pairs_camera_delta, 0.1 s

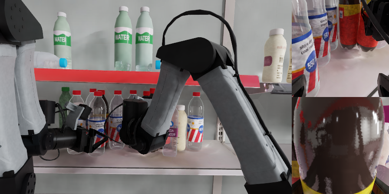R 24 90 673, 39 -10 92, 92 3 -39, 63. L -165 127 582, 60 11 79, 79 6 -61, 82. Camera 297, 2 -99 -10

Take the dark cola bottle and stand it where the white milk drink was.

R: position x=+1 y=-7 z=-2 rotation rx=+3.4 ry=+1.0 rz=+3.9 grip=-41 | L: position x=+1 y=-1 z=-3 rotation rx=+0.6 ry=+0.4 rz=+0.3 grip=+1
